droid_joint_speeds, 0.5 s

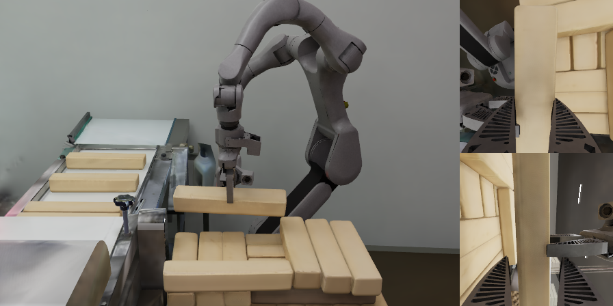R joints -16 -26 -114 -86 -29 -12 -40, 467 244 171, 42 90 5, -2 -5 100, 97. L joints -63 -7 -162 -96 34 -25 46, 452 281 196, -8 -15 -99, 41 90 -17, 72. Camera 977 1682 876, -33 -88 -34, -94 35 0

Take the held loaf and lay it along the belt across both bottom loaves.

[-0.02, 0.03, 0.03, 0.03, -0.01, 0.01, 0.02, 0.27, 0.00, 0.00, 0.00, 0.00, 0.00, 0.00, 0.00, 0.44]
